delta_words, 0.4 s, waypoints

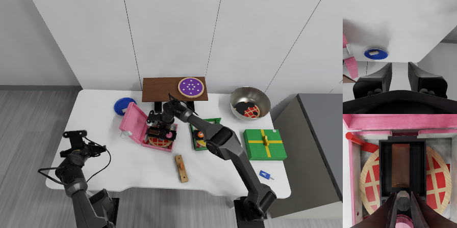R -47 913 488, -27 96 4, 23 3 97, 15. L -341 773 347, -14 74 66, -99 -5 -16, 25. Camera 982, 0 84 55, 100 0 0

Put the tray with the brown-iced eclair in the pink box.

R left 6 up 6 away 5 tipaway 1 tipleft 1 close 15 L right 0 open 1
